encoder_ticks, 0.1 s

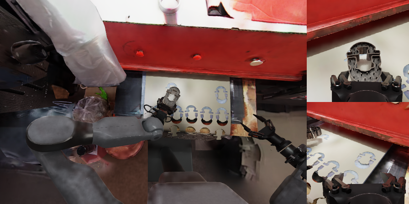R joints 81 -68 -92 116 9 -26 -76, 321 -402 158, 71 43 -56, 53 -85 1, 89. L joints -32 -51 102 -120 -104 -1 -44, 445 25 98, 60 -38 -71, -53 -85 0, 78. Camera 311 128 886, 16 0 -99, -1 -100 0
2975,1270,996,3373,2155,1747,1181,89,1682,1463,3203,682,866,2033,1547,78

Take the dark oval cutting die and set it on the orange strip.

2982,1329,938,3370,2158,1756,1168,89,1663,1470,3209,694,917,2087,1644,38
